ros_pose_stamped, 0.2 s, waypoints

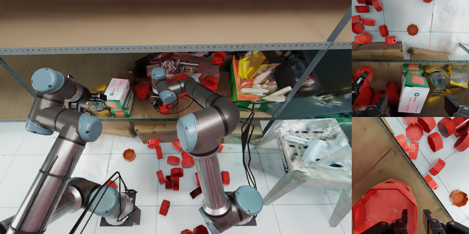R 601 114 452, 6 9 -99, -81 59 1, 27. L 380 365 780, 48 1 -88, -1 100 1, 87. Camera -160 -20 1424, 57 2 -82, 0 -100 -3
right_pose: {position: {x: 0.6005, y: 0.1140, z: 0.4523}, orientation: {x: -0.450, y: 0.891, z: 0.028, w: 0.048}}
right_gripper: {position: 0.0273}
left_pose: {position: {x: 0.3797, y: 0.3655, z: 0.7800}, orientation: {x: -0.002, y: 0.969, z: 0.005, w: 0.245}}
left_gripper: {position: 0.0873}

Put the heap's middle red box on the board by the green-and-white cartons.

right_pose: {position: {x: 0.6006, y: 0.1149, z: 0.4777}, orientation: {x: -0.450, y: 0.891, z: 0.028, w: 0.050}}
right_gripper: {position: 0.0265}
